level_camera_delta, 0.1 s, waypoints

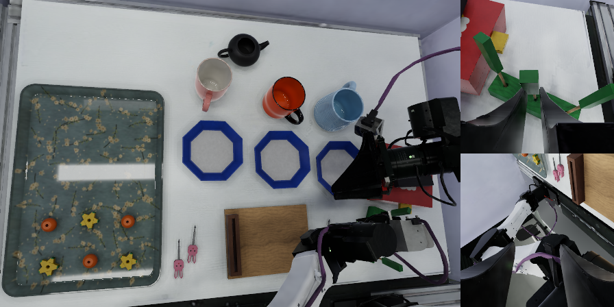R 317 495 16, -85 52 -12, 53 81 -26, 48. L 512 609 -80, 98 18 2, 5 -17 -98, 13. Camera 708, 21 97 15, 98 -21 0

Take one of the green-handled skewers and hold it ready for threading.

R497494498498500504500 L495465499505494478487
